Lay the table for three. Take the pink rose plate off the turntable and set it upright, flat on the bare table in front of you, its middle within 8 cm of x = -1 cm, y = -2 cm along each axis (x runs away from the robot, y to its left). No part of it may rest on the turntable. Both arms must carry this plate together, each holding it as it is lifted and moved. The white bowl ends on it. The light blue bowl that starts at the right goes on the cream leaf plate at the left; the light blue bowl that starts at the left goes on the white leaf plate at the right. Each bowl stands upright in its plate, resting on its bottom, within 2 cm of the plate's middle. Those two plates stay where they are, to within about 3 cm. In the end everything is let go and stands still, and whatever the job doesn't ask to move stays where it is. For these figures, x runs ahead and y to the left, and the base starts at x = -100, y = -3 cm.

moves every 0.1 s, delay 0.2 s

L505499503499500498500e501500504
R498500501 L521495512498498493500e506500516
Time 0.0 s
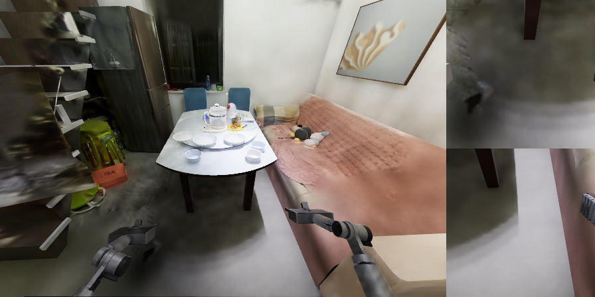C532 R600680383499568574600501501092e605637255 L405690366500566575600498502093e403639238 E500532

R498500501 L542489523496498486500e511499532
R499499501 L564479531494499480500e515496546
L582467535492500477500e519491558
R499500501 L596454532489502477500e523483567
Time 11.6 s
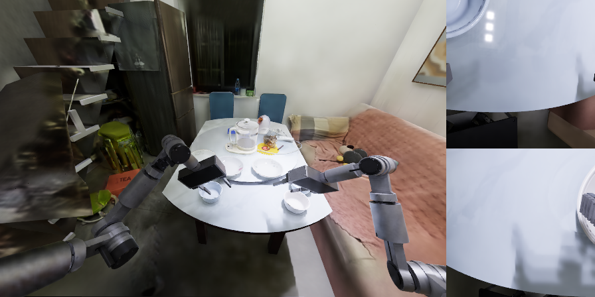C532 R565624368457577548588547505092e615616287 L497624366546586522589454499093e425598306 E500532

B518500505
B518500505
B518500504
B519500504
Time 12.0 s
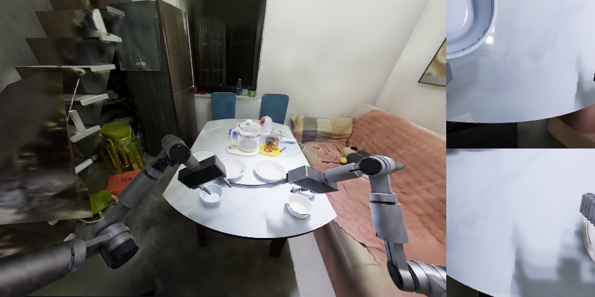C533 R567625368456577547588547506092e618617288 L499625365545586522589454500093e427598305 E500532

B519500505
B519500505
B519500505
B519500505
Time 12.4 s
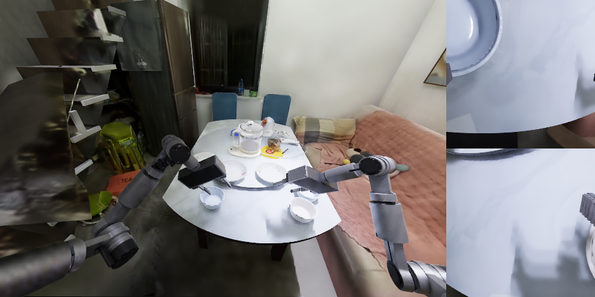C532 R565626365456577547588547506092e615618285 L497626362545586522589454499093e425599302 E500532

B518500505
B518500505
B518501505
B519501505
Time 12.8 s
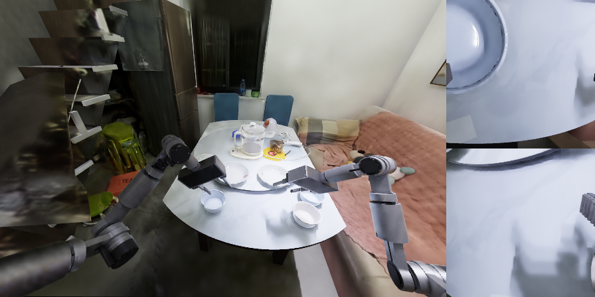C532 R566625368456577547588547506092e616617287 L498625365545586522589454499093e426598305 E500532

B519500505
B519500505
B519500505
B519500505
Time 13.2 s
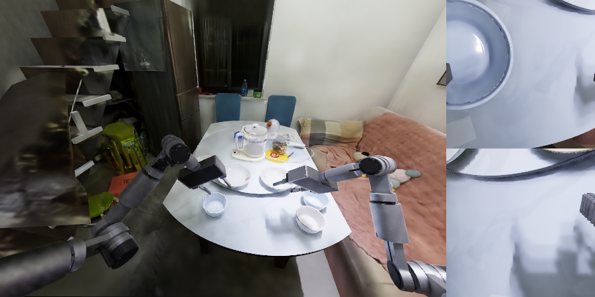C533 R564627368456577547588547505092e614619288 L496627366545586522589454499093e424600306 E500532

B518500505
B518500505
B518500505
B519500505
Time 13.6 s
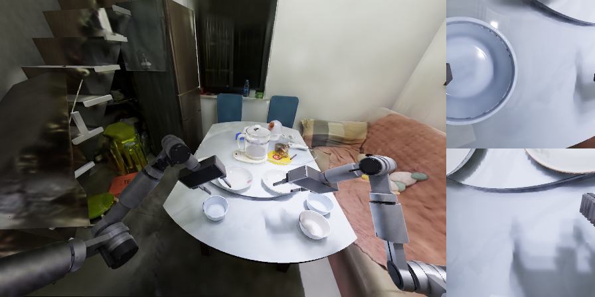C532 R563628371457577548588547504092e612620290 L495628369546586521589454498093e422601310 E500532

B519500505
B519500505
B519500505
B518501505
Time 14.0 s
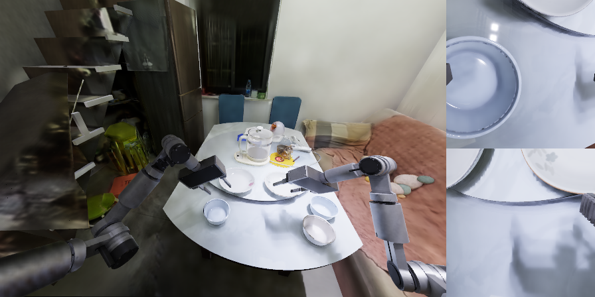C531 R567630371456577547588547506092e617622291 L498630368545586522589454499093e427604308 E500532

B518501505
B518500505
B519500504
B519500504
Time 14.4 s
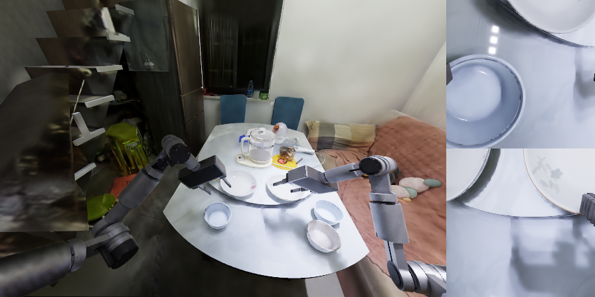C532 R565626369456577547588547506092e615617288 L496626366545586522589454499093e424599306 E500532

B519500505
B519500505
B519500505
B519500505
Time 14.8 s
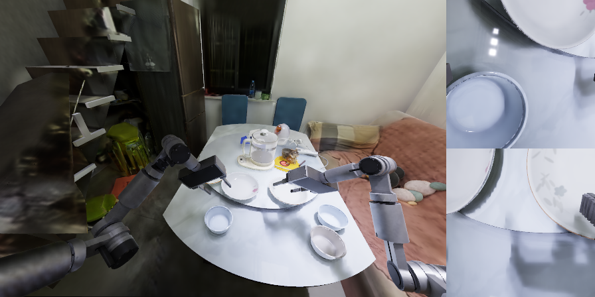C532 R564625370456577547588547506092e615617290 L496625367545586523589454500093e425599306 E500532

B518500505
B518500505
B518500505
B519500505
